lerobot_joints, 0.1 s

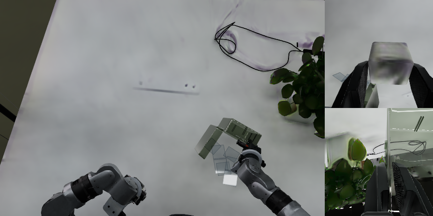R joints -80 -81 84 -16 -52 8 52, 376 -237 159, 76 -25 -60, 40 91 12, 8. L joints -108 86 -76 -28 0 -73 -71, 177 132 192, 16 -12 -98, 63 78 1, 43. Camera 60 55 1057, 42 3 -91, 9 -100 2
{"right_j1.pos": -80.1, "right_j2.pos": -80.6, "right_j3.pos": 84.1, "right_j4.pos": -15.6, "right_j5.pos": -52.1, "right_j6.pos": 8.0, "right_j7.pos": 52.4, "right_grip.pos": 9, "left_j1.pos": -107.8, "left_j2.pos": 85.7, "left_j3.pos": -75.6, "left_j4.pos": -28.0, "left_j5.pos": 0.3, "left_j6.pos": -73.2, "left_j7.pos": -71.5, "left_grip.pos": 53}

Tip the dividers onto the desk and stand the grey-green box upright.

{"right_j1.pos": -83.0, "right_j2.pos": -75.1, "right_j3.pos": 82.6, "right_j4.pos": -5.2, "right_j5.pos": -39.3, "right_j6.pos": 0.5, "right_j7.pos": 56.2, "right_grip.pos": 0, "left_j1.pos": -107.8, "left_j2.pos": 85.7, "left_j3.pos": -75.6, "left_j4.pos": -28.0, "left_j5.pos": 0.3, "left_j6.pos": -73.2, "left_j7.pos": -71.5, "left_grip.pos": 33}
